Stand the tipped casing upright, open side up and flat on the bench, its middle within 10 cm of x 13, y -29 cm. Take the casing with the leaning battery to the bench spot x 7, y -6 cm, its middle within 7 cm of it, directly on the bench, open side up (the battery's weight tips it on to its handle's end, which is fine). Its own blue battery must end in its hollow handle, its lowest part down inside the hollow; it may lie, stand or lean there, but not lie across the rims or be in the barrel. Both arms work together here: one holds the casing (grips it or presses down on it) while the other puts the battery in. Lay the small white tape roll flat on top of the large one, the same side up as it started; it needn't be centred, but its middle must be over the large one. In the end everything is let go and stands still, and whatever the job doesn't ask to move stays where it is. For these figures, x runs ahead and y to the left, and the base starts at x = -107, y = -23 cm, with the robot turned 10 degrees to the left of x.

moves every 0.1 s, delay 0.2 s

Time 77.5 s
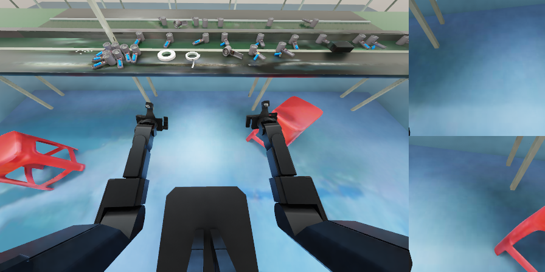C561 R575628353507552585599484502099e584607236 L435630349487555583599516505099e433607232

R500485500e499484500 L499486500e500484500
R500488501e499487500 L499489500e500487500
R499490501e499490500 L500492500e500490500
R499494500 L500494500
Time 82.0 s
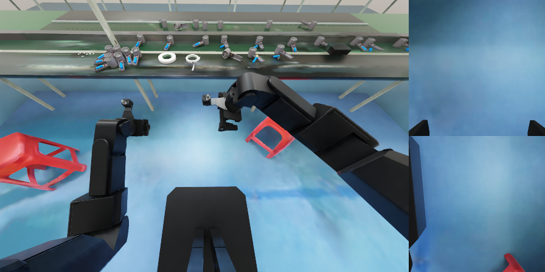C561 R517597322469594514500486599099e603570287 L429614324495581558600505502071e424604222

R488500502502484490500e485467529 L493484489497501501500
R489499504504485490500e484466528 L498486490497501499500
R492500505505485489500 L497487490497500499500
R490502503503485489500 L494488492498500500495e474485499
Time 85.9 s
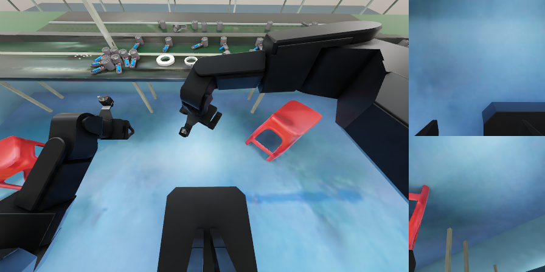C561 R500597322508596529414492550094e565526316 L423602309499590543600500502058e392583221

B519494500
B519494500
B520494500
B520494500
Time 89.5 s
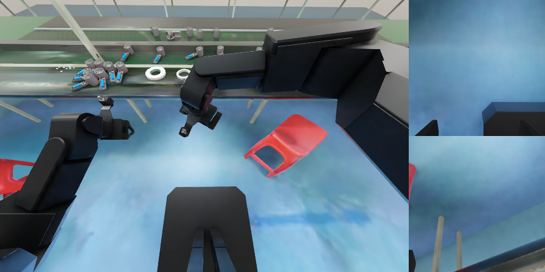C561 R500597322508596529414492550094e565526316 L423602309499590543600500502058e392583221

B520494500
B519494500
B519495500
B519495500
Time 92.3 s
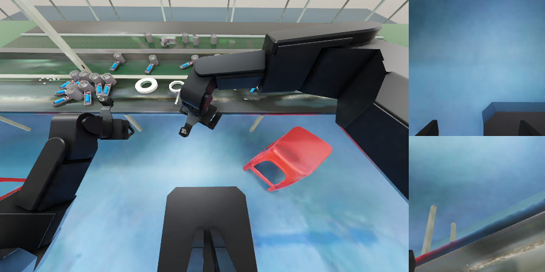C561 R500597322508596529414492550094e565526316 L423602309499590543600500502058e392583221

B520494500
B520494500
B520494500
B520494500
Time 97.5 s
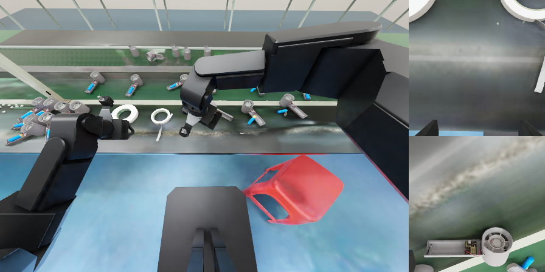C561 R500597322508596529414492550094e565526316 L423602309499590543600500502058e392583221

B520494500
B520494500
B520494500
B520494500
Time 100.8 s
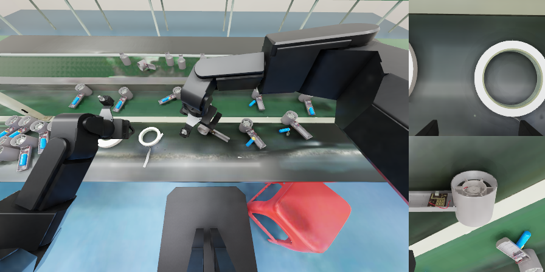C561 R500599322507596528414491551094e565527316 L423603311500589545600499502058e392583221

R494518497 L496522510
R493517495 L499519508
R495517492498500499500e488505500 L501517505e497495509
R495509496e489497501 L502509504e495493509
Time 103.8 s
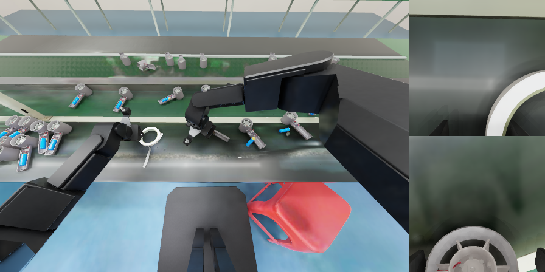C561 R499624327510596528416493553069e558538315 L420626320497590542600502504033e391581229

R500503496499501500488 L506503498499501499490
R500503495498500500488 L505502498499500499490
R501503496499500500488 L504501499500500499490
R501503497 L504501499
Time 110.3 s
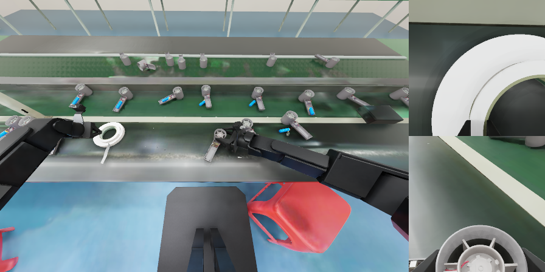C561 R519618318417532546549501587055e622573263 L374623320499591542600500503011e376559224

L499498500
L499498500
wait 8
R500499500500500500525 L501499500500501499524
R500499500500500500525 L501499500500501500524
R499498500501500501518 L499500500500500500519
R499496499
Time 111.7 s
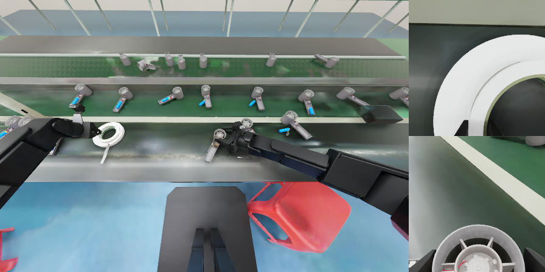C561 R519619318417532546549501587069e622573263 L374622320498591542600500503023e376559224

R499498499
R499498499
R499498499
R500491498 L501493500
R502484497 L501487500
R506477495 L503477502
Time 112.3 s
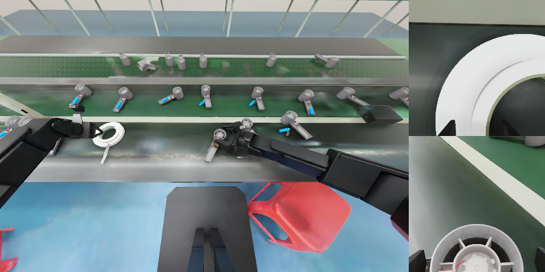C561 R519619318417532546549500587079e622573263 L373622320498591542600501503033e375558224

R512474495 L506471502
R523471495501500497500 L513465502
R526468493501499495500 L518462501
R526469494503495490500 L533465502503507500500
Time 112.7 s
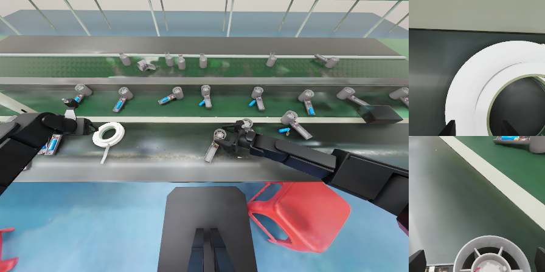C561 R519613315417533545548501588079e625570262 L373615320498591541600500505033e374555224

R523473495503492486500 L545471501504511499500
R520478498503491485500 L558485498504514497500
R518482497503491484500 L562491498505516497500
R518486498502492484500 L565497496504517496500
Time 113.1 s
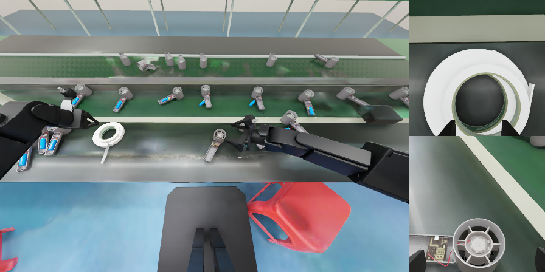C561 R527606312419544540542494591079e632560261 L383604321500591543600500499033e373553223

R517487496502491484500 L569502495503517495500e511524505
R518488496502491484500 L568499497504516496500e513526508
R517489496502491484500 L569495500505516495500
R516491496501492483500e503486504 L567493499505517496500
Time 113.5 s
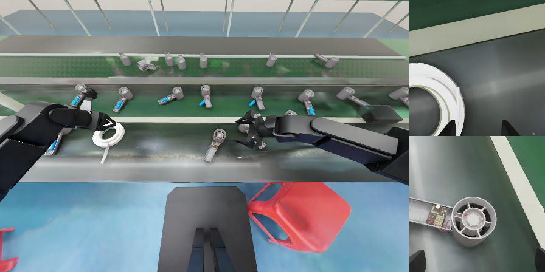C561 R534601311428563529524482596079e635550264 L407602320513588546597497477033e375558224

R514492497501492484500e501488506 L565493499505517496500
R510492498502491486500 L566494498505516495500
R509491500503491485500 L566493499505516495500
R506496496501490485494 L567494497504517495500
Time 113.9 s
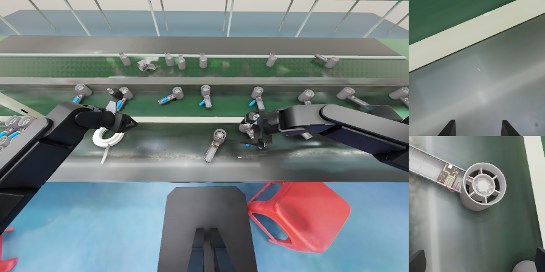C561 R540600310444580522506478597079e635545267 L430601320527585546590495456033e380566229

R502498493500489485494 L565493498505516496500
R502498496501490485493 L565493497505516496500
R502499496501490485500 L566493497505516495500
R502502495500490485494 L565492497505516495500
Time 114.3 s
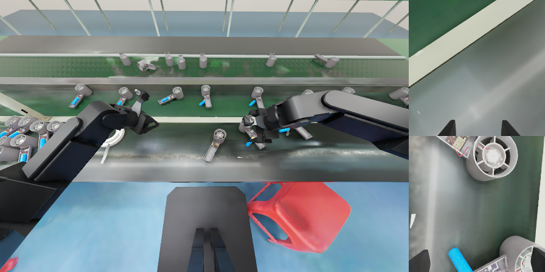C561 R544599309460590518489476597073e633541272 L451601320538582544580495441033e386574237

R501503495500490485500 L564492497504516496500
R501504496500490485494 L563493497504516496500
R502505497501490485500 L563494498504515495500
R503506498501491484494 L557499499503513497506
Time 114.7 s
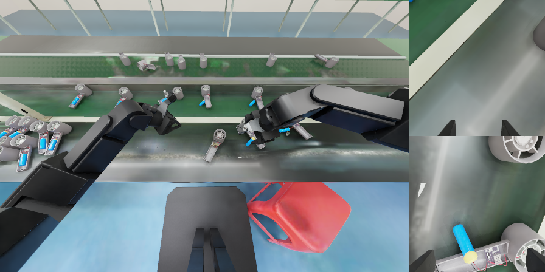C561 R547601307483597515468481593065e628540281 L478599319552577538563496422033e397582249

R504506498500491484500 L552501500502511497506e529508528
R503507499500491484493e478483527 L547502500502509497526e527506524
R504509499500491484495e476480529 L543505500502509499523
R508513501500491484494 L542506499501508498533
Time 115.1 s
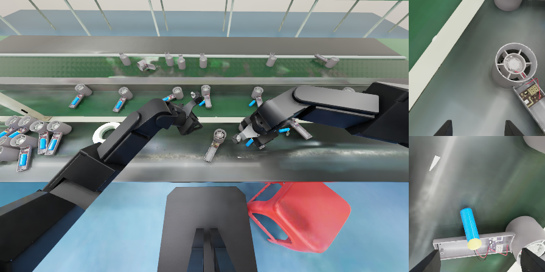C561 R548604305504599515452489587057e620539289 L499599318561573531548497412043e409587260

R507519501500493487500 L540505500502507498523
R508521501499497492500 L531504500501505499523
R506521501499500497500e489492510 L526503500501504499513
R506513500e493489508 L515500501501502499506
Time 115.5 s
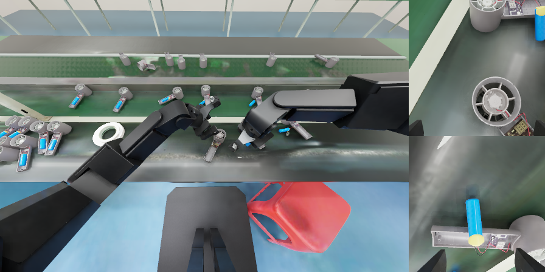C561 R550608306521596519440497580049e612535297 L514602318565572527539499408083e418589266

R506500503500499497500 L508498500
R500498503 L504497500
R500499503 L504496500
R500499503 L504497500
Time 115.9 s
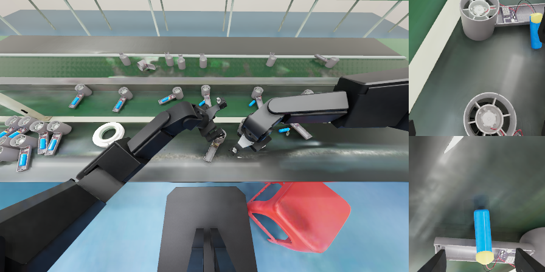C561 R552613305523596517440500580049e610533299 L518603318565571526537499407091e421590268

R500498503 L504497500
R500498502 L503498500
R499498502 L502499500
hold
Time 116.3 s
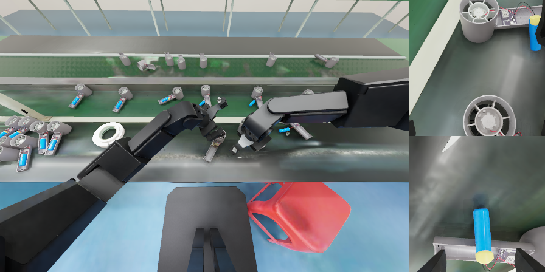C561 R552613306524596517440500580049e610533299 L518602319566571526537499407091e421590268

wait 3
R502506502501500499500
R505513504
R507521504501500498500e492500505
R509526501499501497500e490502506
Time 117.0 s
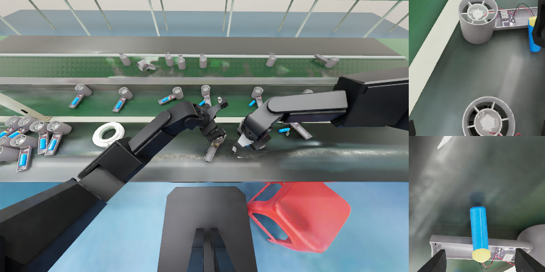C561 R552613307524595518441500580049e610533299 L519602319566571525537499407091e422590268

R510522500499499496500
R508516503
R506515499
R506516497e495503503
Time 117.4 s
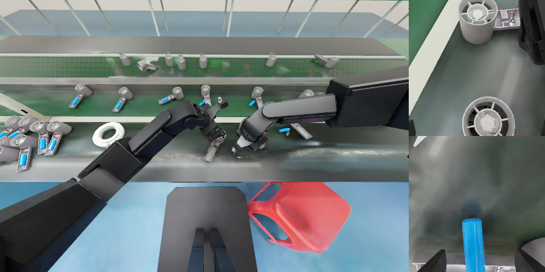C561 R554621310525595520441499580049e607534301 L519602319566571525537499407091e422590268

R505512496e495500503
R505505497500499497500
R502501500501499499460
R502502499500499499460
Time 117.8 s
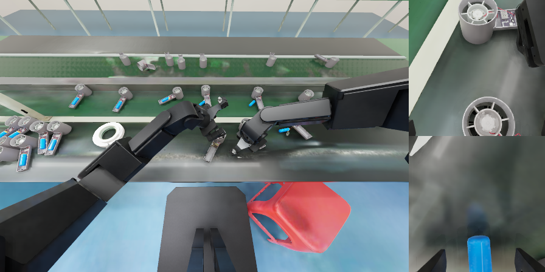C561 R555625309526595518441500581049e606535301 L519602319566571525537499407091e422590268

R502502498500499499473
R502502498499500499492
R501501498500500499492
R501501499500500499492
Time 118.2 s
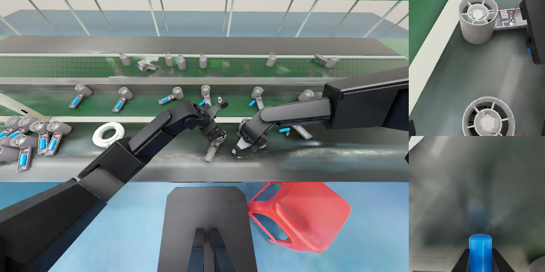C561 R556625310526595519440500580015e606535301 L519602319566571525537499407091e422590268

R499496497
R498490495
R496484495
R493481494
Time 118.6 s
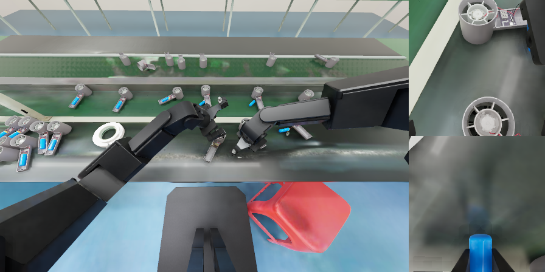C561 R556625310527594519441501581015e606535302 L519602319566571525537499407091e422590268

R495477492
R496474489e504478500
R504474489500503507490e518476491 L506500502
R515476489500507509490 L511501504
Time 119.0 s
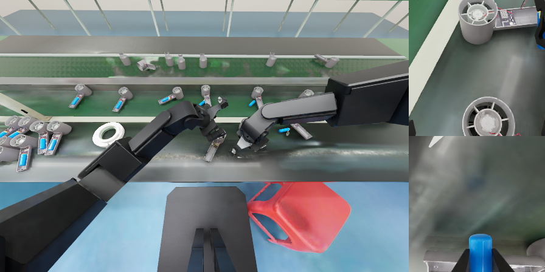C561 R554619307528594519441501581015e607531301 L519602319566571525537499407091e422590268

R527482489499512511490 L520503507
R526486491499514514490 L525505509
R525485496501515515490 L533507512500501500500
R525486497502514514490 L537508513
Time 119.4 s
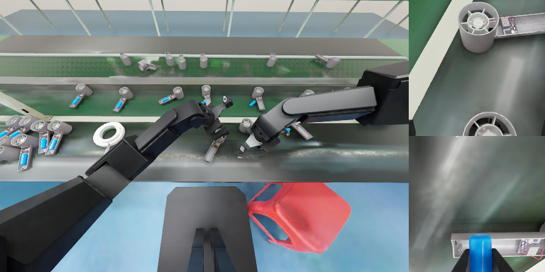C561 R559612303517598514451496587015e617524294 L524603321566571526537499407091e427591271

R526488496501514514490 L538511515
R525489495501514514490 L539511514
R527489496501515513490 L530514512
R526490493500514513490 L522514510
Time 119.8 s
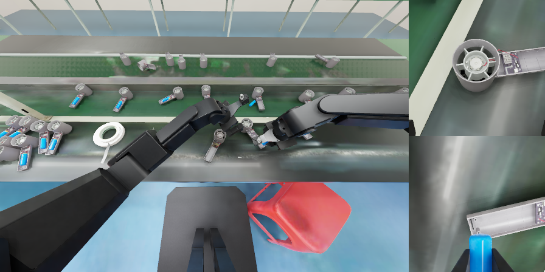C561 R567609303500599512468489594015e630521280 L538605325567570526536500407091e438591277

R527490494500515513490 L512515507
R528491495500515513490 L508513505
R529492497500514511490 L503507503
R528494498500514509490 L500503502
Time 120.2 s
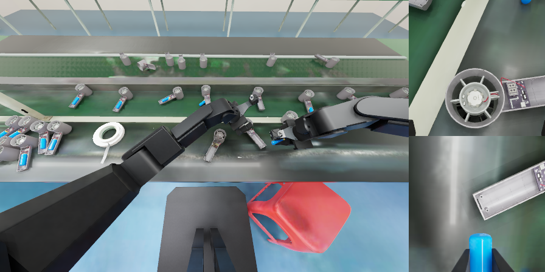C561 R576605301480597513491484598015e641517262 L549610330567570525536499407091e448590281

R518495499500509505490
R510498499500504501490
R503497500
R503498500
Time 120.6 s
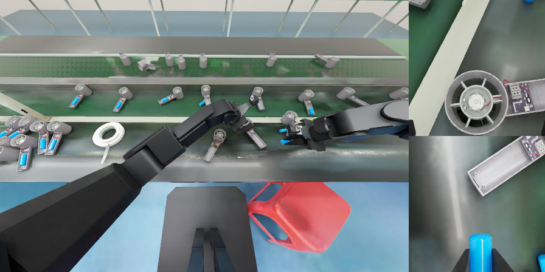C561 R583604301471594516505485599015e645515252 L549611330566570525536499407091e449589281

R503498500
R503498500
R504498499
R503499499
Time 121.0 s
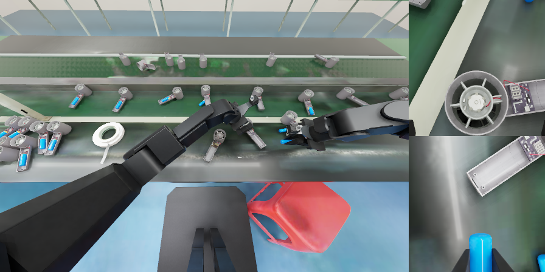C561 R583604301471594517505484599015e645515252 L549611330566571525536499407091e449589281

R502499499
hold
hold
hold
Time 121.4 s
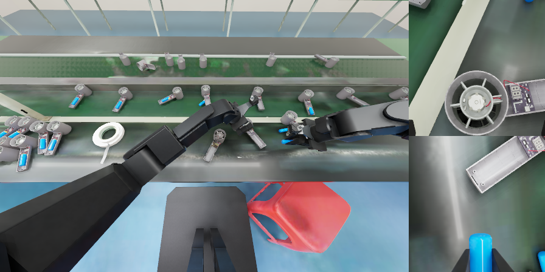C561 R584603301471594517507484599015e645515251 L549611330566571525536499407091e449589281

L503504502
L507509503
L510513503
L511514503500500500500
L509512504
L507511503
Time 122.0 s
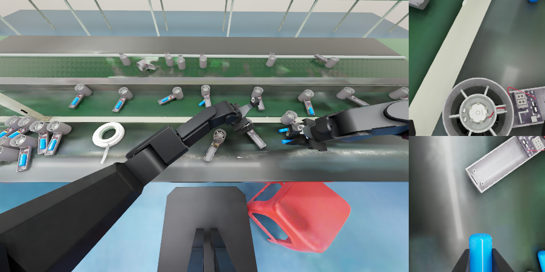C561 R584603301471594517507484598015e645515251 L552614332567570526536500407091e452589282

L507508502
L508508502
L506505501e503495505
L502502500e500495505
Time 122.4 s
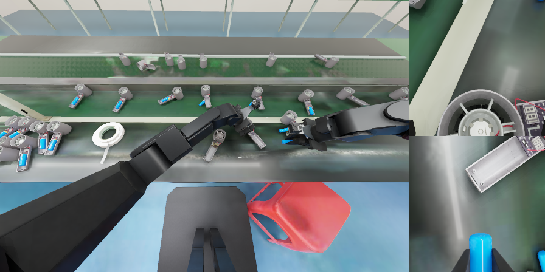C561 R584603301471594517507484598015e645515251 L554618333566570526537500407091e454589283

L499500500500500500460
L498500500499500499460
L498501500499500500466
L498501501499499500487
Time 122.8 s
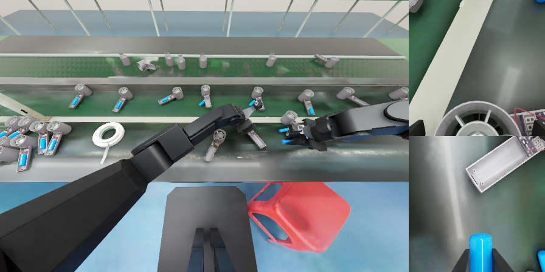C561 R584603301471594517507484598015e645515251 L557619333567570526536501407067e456587284

L498500501500499500489
L498501500500500500489
L498501500500500500489
L498501500
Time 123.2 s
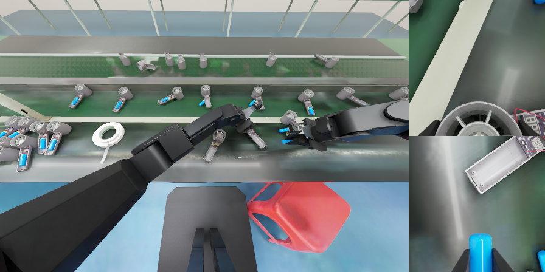C561 R584603301471594517507484598015e645515251 L557619333567570526536500407055e456587284

L498501500
hold
hold
hold
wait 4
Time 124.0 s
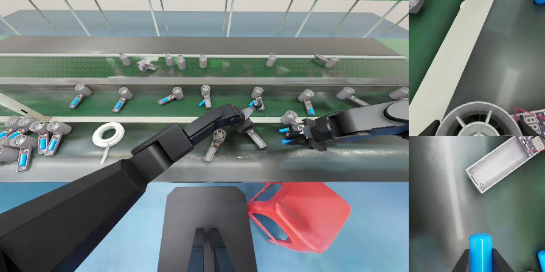C561 R584603301471594517507484598015e645515251 L557619334567569526536501407055e455587284

L500492500
L500485500
L500476501
L503466501
L503453503502500497490
L501448502502500496490
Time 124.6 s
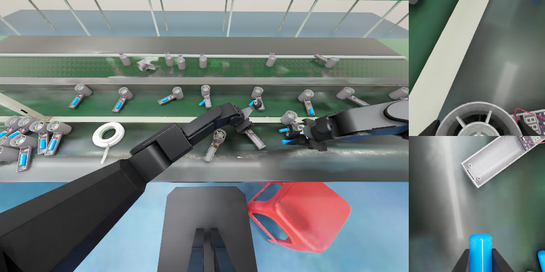C561 R584603301471594517507484598015e645515251 L555617332564573525536499407055e454587284

L484457499503497496490
L467467496503494497490
R492499499500501501490 L452481492502492498490e459509483
R485498499500502502490 L450491486501493497490e457512475
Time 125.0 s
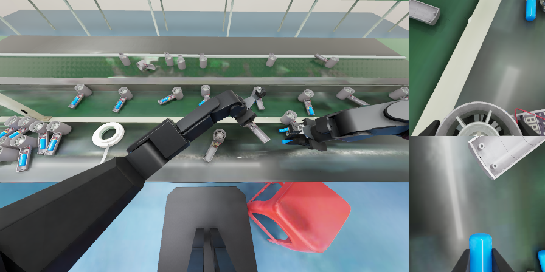C561 R584603301471594517507484598015e645515251 L550603333564572528540500408055e450586284

R470497494499501504490 L450492484501493497490
R459495493499501505490 L450490486501492497490
R444495491500499507490 L450490486501493498490
R436494489500500508490 L448492488501492498490
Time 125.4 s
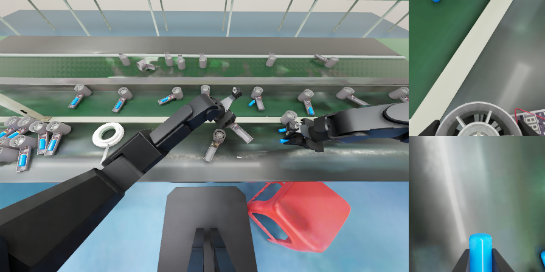C561 R580603301470594519515485598015e645516252 L528601329560571536551500414055e433590275

R433493485499500508490 L448495488501492498490
R431491485499500509490 L448498486501492498490
R430492486499500510490e479534539 L449499488502493498490
R430494486499500510490e474541540 L449501487501493498490
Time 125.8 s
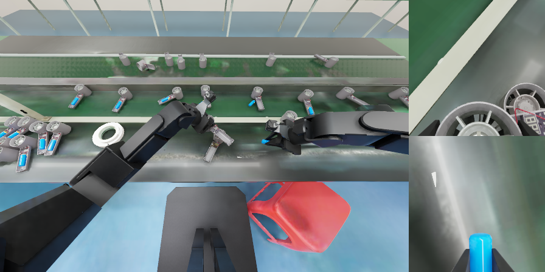C561 R559601299465591523525485596015e641522263 L505602324555572543561500421055e416590262

R430497488500501510490 L447504489501492499490
R431497490500501510490 L448505488501493499490
R431500491500501510490 L448506489500493500490
R433503493500502509490 L449506490501493500490e472481461
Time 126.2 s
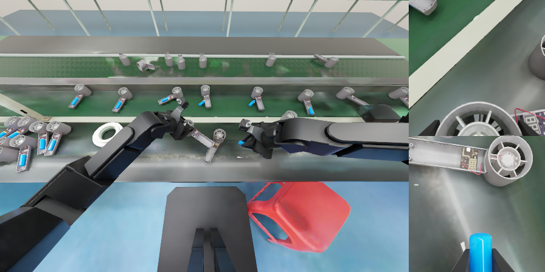C561 R536600296457587526535489593015e630537277 L483604319551570549569500428055e400586246

R433505494499502509490e447553526 L455509491501494500490e477483464
R436507499500503509490e446552519 L460513490500494499490
R439511503500505509490 L474518495500496500490
R441511504500504507490 L486522498
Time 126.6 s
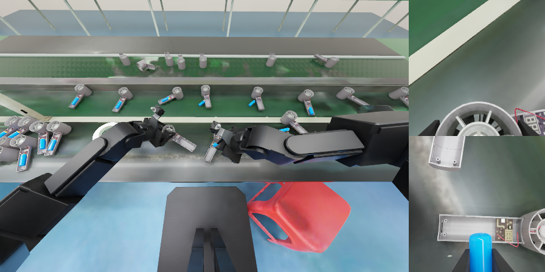C561 R512602294449581529542494591015e611555290 L464608315547569555575501434055e389578232

R447509503500503506490 L497522501
R454507503501503505490 L501521499
R466505503501503504490 L505520498
R472503501501502503490e475517497 L506518498
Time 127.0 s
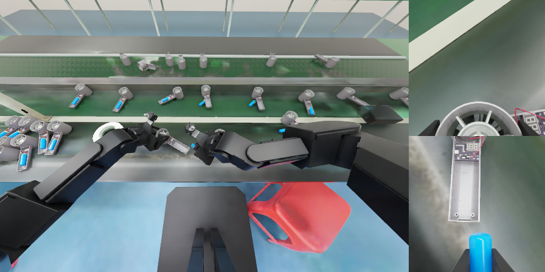C561 R492606295444576532548499588015e593569293 L457614315545569556577502436055e386575228

R483501501e486511497 L505511499
R489500499 L505506499
R494497501 L505503498
R494497500 L505503498
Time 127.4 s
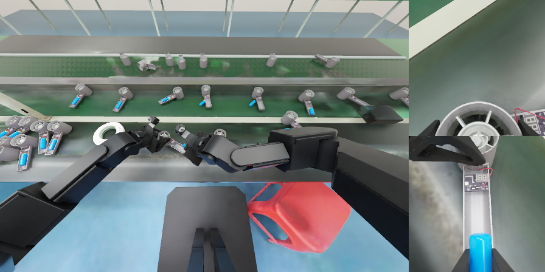C561 R484608296443575534551500586015e585575293 L457619315545570556577502436055e387577227

R494496501 L505503498
R494497500 L505503498
R496498500 L505503498
L504503498
L503503498
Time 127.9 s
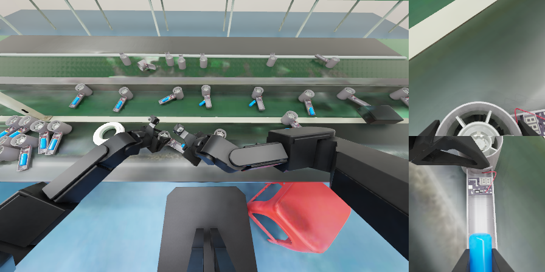C561 R483608295442574534551500586015e584575293 L458619315545569556577502436055e387577227

L502503498
L503503498
L502503498
L502503498
L502503498
L502503498
L502503498
L501503498
L501502498
L501502498
L501502498
L501502498
L501502498
L501502498
L501502498
L501502498
